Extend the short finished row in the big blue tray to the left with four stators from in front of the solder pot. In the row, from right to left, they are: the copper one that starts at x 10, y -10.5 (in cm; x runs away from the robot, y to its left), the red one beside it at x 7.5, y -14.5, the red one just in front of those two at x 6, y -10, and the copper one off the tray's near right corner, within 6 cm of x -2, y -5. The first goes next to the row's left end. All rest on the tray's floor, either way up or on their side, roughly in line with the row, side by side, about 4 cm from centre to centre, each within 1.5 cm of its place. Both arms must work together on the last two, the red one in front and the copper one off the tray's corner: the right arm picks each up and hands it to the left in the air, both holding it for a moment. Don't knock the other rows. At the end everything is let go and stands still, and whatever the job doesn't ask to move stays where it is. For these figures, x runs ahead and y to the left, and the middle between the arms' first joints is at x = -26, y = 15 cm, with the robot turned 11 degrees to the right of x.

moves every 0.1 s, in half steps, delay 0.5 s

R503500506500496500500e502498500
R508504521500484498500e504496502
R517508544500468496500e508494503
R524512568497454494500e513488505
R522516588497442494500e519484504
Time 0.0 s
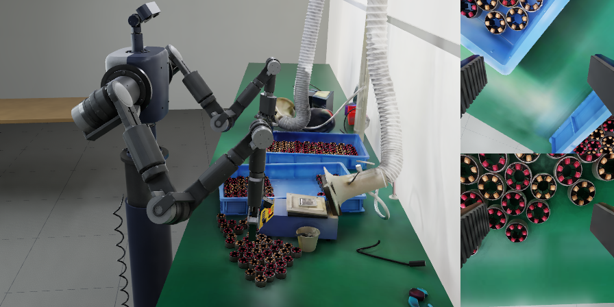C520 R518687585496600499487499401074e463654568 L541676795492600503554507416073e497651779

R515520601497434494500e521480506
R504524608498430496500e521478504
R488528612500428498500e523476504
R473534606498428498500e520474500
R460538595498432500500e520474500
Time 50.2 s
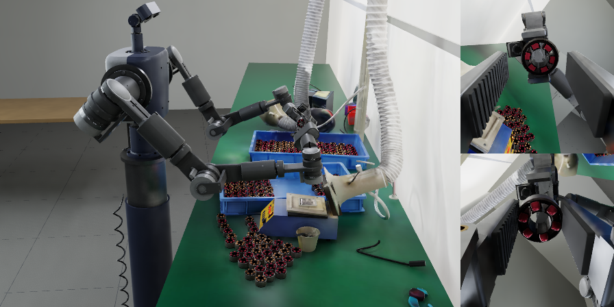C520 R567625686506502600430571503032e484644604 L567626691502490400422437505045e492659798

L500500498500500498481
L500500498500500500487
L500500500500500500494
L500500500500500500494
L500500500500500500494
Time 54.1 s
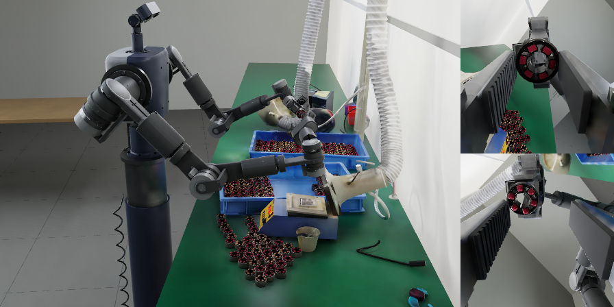C520 R561622682501509600436576493047e485642599 L567619694501491400422438505033e495657804

R362656453436422435500e495496472
R375642427439418440500e495494472
R391624409444418448500e495494472
R409600403451420455500e495494472
R427576407458430464500e495492474
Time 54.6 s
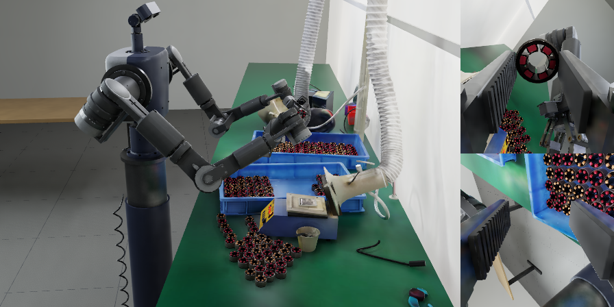C520 R527656691481565573502575434047e483642595 L567619694501491400422438505033e495657804

R445554420467442471500e498492478
R461534438476456481500e498494484
R478518462485474490500e499496492
R491506487494490497500e500498498
hold
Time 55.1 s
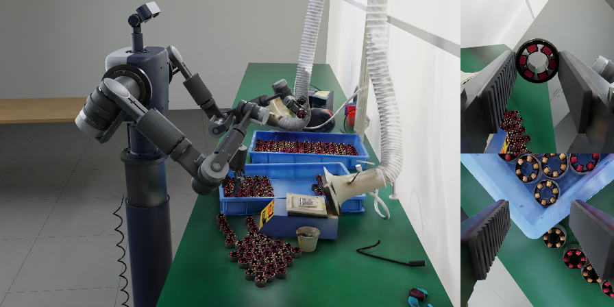C520 R498688670490598518579519442047e482641588 L567619694501491400422438505033e495657804

hold
hold
hold
L499510494504502502500e504496500
L498542478516504502500e514488496
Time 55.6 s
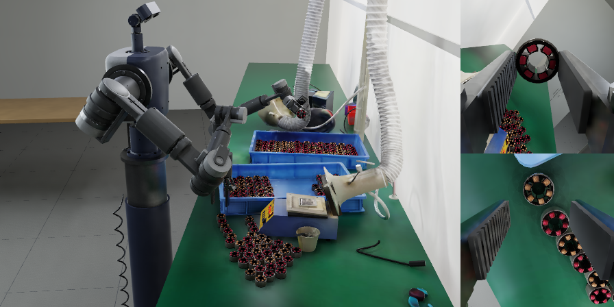C520 R491695659499600501593501464047e482640585 L567619694501491400422438505033e495657804

L494586462530508503500e523478493
L491626457545512503500e533466488
L494658466559512504500e543454485
L499678488571510502500e546446483
L508688521579508501500e548438481
L523682560582504499500e548434479
L541662600586500495500e546432479
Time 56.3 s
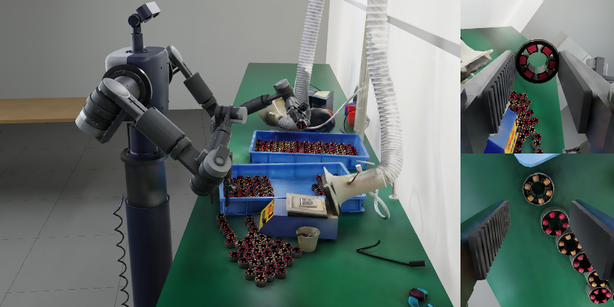C520 R491695659500600501593501464047e482640585 L566632690498507400423436497033e498653803

L557632631585496489500e542432479
L566592648579492485500e534436482
L569556651571490486500e528442483
L565526638559490486500e522448483
L554502605543492487500e517462490
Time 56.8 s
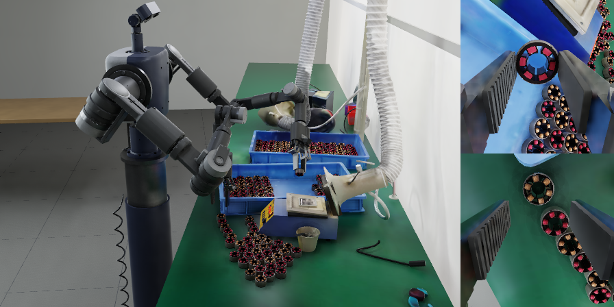C520 R491695659500600500593501464047e482640585 L569681696492569428424449460033e509640799

L531496563525494491500e509476493
L513496523510498497500e504490498
L503500506
hold
hold
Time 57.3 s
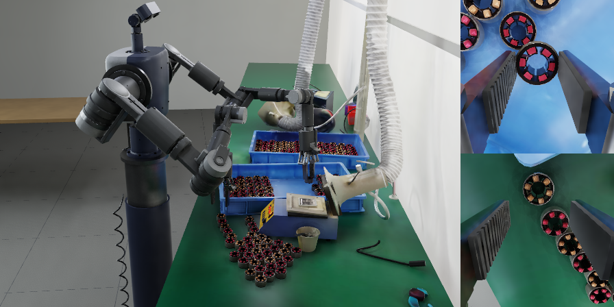C520 R491695659500600500593501464047e482640585 L585700733505599484426493434033e517626795

hold
R502524502e491510495
R504570502e477528488
R500580500e472530487
R493546495e483518492
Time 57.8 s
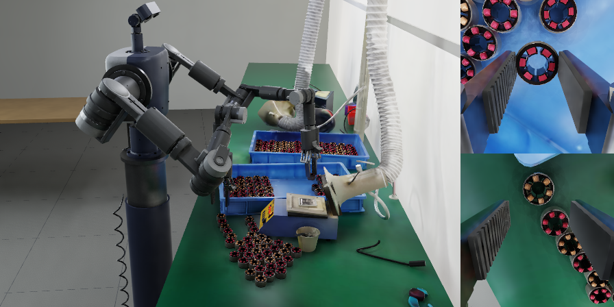C520 R491695659500600500593501464047e481640585 L588699738507599492427500432033e518623794

R496512496
hold
hold
hold
R500500504 L502506498
R499502508 L502514496
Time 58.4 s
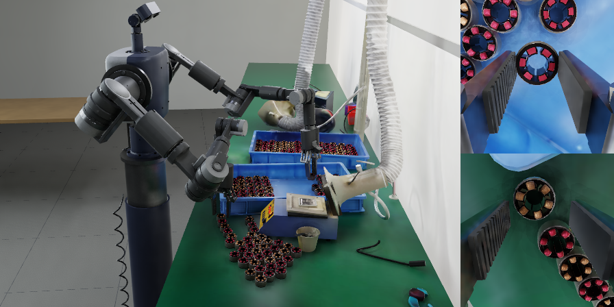C520 R492706659500600500593500464047e478644583 L588699738507599492427500432033e518623794

R499506512 L501520494
R500506516 L502524496
R499512510e508488499 L504524496
R498516502e507486491 L504522498
R502514496 L506518497
R500512498 L510516499
R500506500500500500479 L508512499
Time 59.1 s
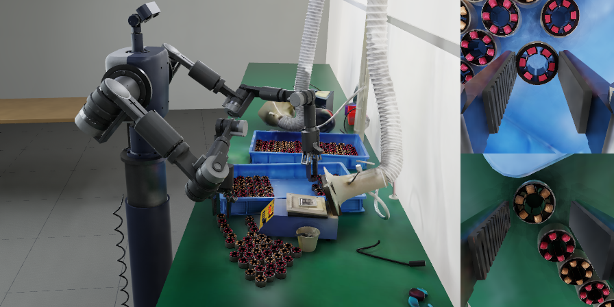C520 R493707660500600500593500464047e478644584 L589701738508599492427500432033e518623793

R500502500500500500479 L504508498
R500500500500500500485e510486495 L502504500500500500514
R500500500500500500494e510486495 L500500500500500500506
R504500498500500498494
R502500500500500500494
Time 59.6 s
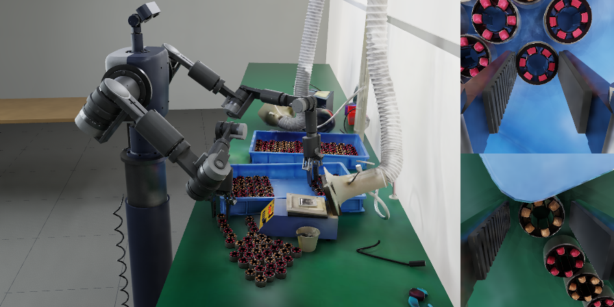C520 R492710662500600501593500464044e479643584 L590707737507599492427500432033e517623790

R500500500500500500504
hold
hold
hold
R500494500 L500494500
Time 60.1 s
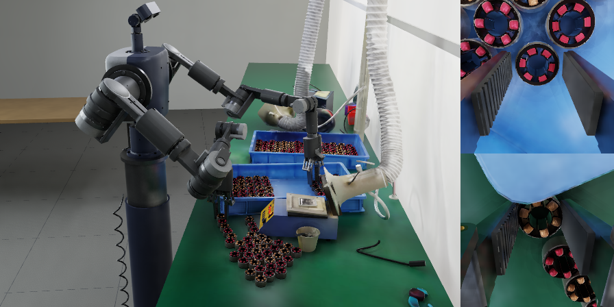C520 R492710662500600501594500465032e480642583 L591707737507599492426500432040e518622790

R500488500 L500486500
R500480500 L500478500
R500474498 L502474500
R502474496e517470492 L502474500
R501474492e517466488 L502472500
R504474485 L502472500500500500508
R503474490 L502472500500500500508
R501472494 L502474500500500500507
R502472498 L502476500
R502472500e518466496 L502476500
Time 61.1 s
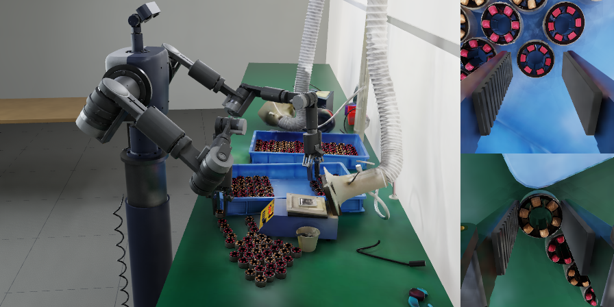C520 R491705661500600501593500464032e482639583 L590702737507599492426500433039e518621790

R502472500e520462496 L502476500
R506470495 L500478500
R504470500 L500478500
R502472502 L502478500
R502472502 L502476500
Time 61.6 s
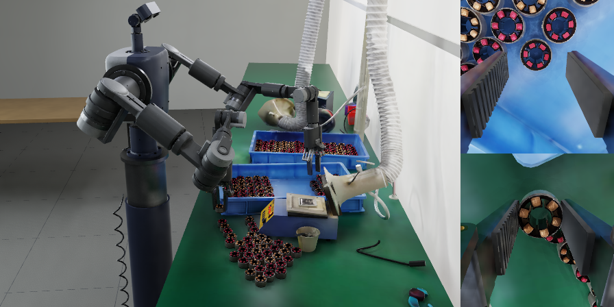C520 R491699659500600501594500465032e484634581 L590696737507599493426500433045e519618790

R502484502e512474497 L502486500
R502494502e508480495 L502494500
R502498498
hold
hold
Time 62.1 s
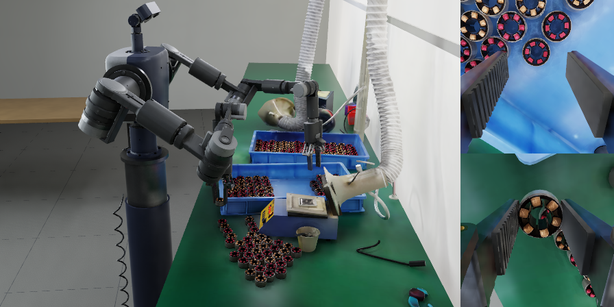C520 R492692658500600500593500464032e487628581 L590690737507599493426500433045e520616791

hold
L490504485494500501500e496510504
L468510443477504509500e493528511
L438508394454510517500e485546514
L418488356434512521500e476568519
L410454343420512521500e466584524
L417410352410508520500e457592527
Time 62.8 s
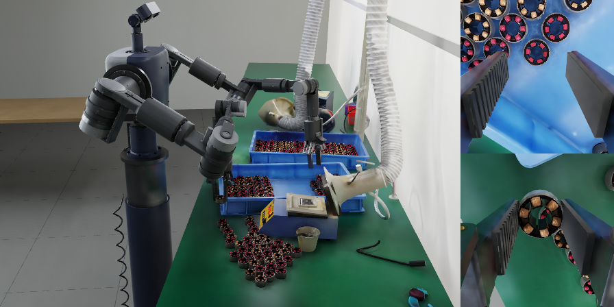C520 R492690659500600501593500464032e489625581 L590689736507599492426500433045e520616791

L437368384405502514500e447594528
L462338430405494510500e441594529
L486326479412490506500e437588527
L503334524422486501500e438574523
L511358549436484499500e444564520
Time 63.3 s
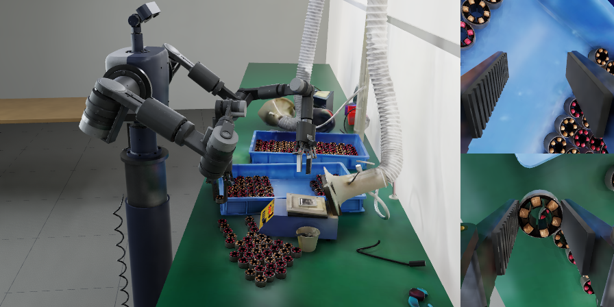C520 R492690659500600501593500464032e489625581 L572681703489580441423455454045e514630795

L512398557454484499500e453548515
L508442539474490499500e471530509
L502482518490496499500e489512505
L500498504
hold
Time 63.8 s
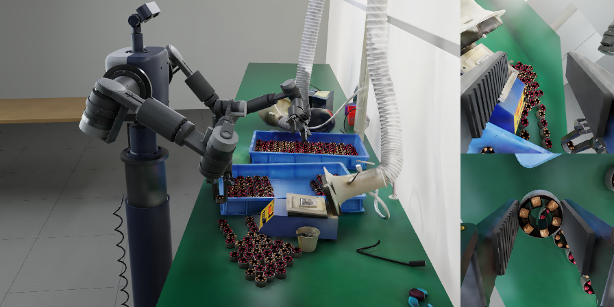C520 R492690659500600501593500464032e489625581 L566637692492512401427432498045e501650801

hold
hold
R503496506502504502500e500502502
R513488527509516505500e499506508
R526476557517530512500e500514516
